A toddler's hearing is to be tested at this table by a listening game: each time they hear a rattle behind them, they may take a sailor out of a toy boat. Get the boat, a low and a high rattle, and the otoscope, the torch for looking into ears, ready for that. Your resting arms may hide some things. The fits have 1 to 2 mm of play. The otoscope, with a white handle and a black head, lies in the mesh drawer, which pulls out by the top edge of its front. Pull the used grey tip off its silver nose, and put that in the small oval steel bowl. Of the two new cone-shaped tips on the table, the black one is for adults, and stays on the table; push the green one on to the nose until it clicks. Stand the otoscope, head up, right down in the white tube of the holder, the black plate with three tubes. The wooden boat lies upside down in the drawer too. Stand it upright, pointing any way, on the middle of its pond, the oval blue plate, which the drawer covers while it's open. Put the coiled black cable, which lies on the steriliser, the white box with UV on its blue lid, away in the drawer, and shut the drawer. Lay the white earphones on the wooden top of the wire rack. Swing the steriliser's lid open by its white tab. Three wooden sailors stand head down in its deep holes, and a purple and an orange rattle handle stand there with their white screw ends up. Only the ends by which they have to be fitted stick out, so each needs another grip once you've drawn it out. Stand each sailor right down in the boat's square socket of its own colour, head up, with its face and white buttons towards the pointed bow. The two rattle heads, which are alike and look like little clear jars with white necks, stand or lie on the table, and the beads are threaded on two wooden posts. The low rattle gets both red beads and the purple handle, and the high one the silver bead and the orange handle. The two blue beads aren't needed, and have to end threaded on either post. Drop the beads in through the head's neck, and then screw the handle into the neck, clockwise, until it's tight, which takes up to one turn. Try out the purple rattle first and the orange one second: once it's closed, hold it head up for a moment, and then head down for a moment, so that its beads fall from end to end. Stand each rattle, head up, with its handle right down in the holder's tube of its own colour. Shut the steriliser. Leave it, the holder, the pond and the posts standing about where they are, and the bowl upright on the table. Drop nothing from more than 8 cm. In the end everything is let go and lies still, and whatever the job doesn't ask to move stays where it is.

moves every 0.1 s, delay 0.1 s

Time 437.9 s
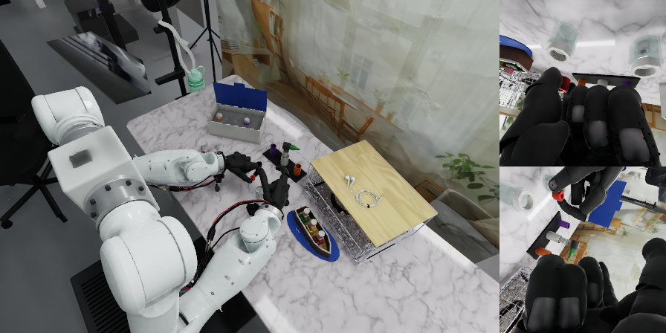C553 R513683381462479590420459456057e450677264 L504713397553576463557500582014e374679381

L515510492
L515509492
L511505494
L506505497
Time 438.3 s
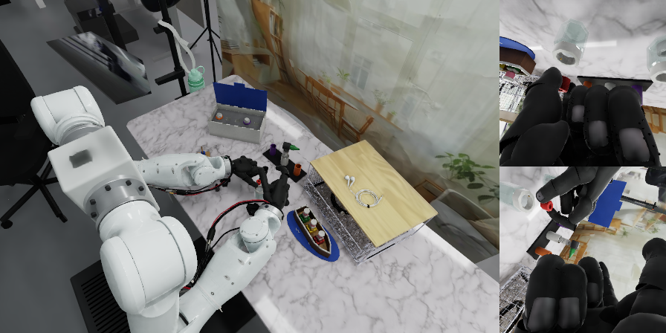C553 R513683381462479590420459456057e450677264 L508717395552577462558501581014e379680381

L503507499500501499491
L502508499
L502507499
L503506499
